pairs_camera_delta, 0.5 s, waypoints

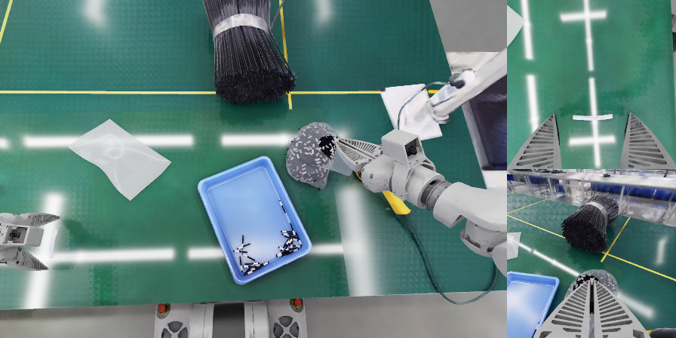R 213 -59 701, -43 -42 80, 85 -49 21, 3. L -539 193 760, 2 32 95, -2 95 -32, 119. Camera 834, 5 -32 -95

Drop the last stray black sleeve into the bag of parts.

R: position x=-2 y=+0 z=-1 rotation rx=+0.1 ry=-0.2 rz=-0.1 grip=+11 | L: position x=+0 y=+0 z=+0 grip=+1
